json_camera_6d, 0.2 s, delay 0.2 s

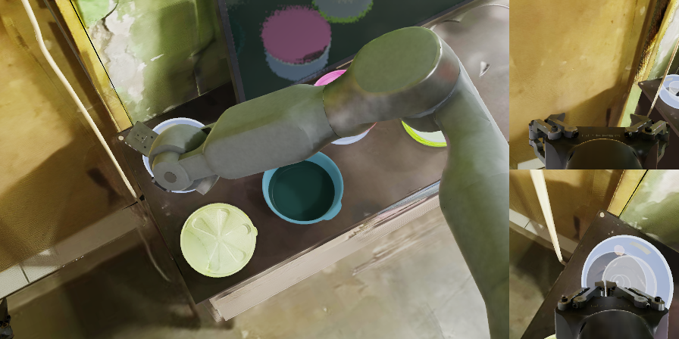R -163 -1 1135, -19 4 98, 55 -82 14, 4. L -419 199 854, -16 -51 84, 98 -18 7, 102. Camera 1093, 0 -38 -92
{"right": {"position": [-0.163, -0.001, 1.135], "rotation": [-0.815, -0.564, -0.132, 0.548, -0.824, 0.142], "gripper": 0.004}, "left": {"position": [-0.419, 0.199, 0.854], "rotation": [-0.117, -0.839, -0.532, 0.981, -0.182, 0.070], "gripper": 0.102}}

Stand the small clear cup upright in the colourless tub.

{"right": {"position": [-0.161, -0.014, 1.099], "rotation": [-0.814, -0.566, -0.131, 0.549, -0.823, 0.142], "gripper": 0.000}, "left": {"position": [-0.419, 0.199, 0.854], "rotation": [-0.117, -0.839, -0.532, 0.981, -0.182, 0.070], "gripper": 0.102}}
